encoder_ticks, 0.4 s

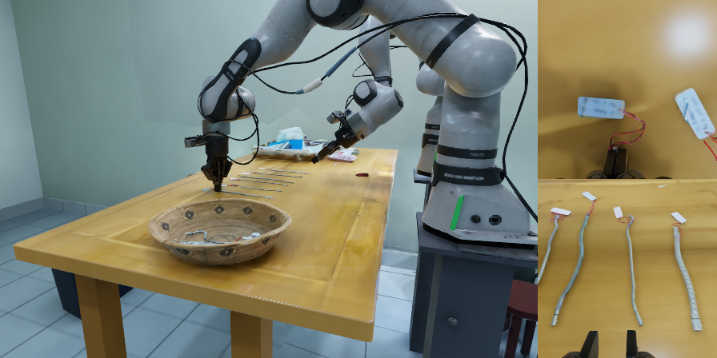R joints -41 32 72 -156 -129 119 141, 422 -82 81, 77 -3 -64, -5 -100 0, 25. L joints -3 47 -9 -91 10 138 -4, 686 186 13, 2 0 -100, -21 -98 0, 4. Camera 126 1136 315, 36 -90 -24, -93 -37 0
1585,2413,2873,270,575,3406,3656,25,2015,2588,1951,1015,2158,3621,2000,4

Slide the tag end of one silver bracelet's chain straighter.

1585,2413,2873,270,575,3406,3656,25,2015,2589,1951,1034,2151,3590,1994,25
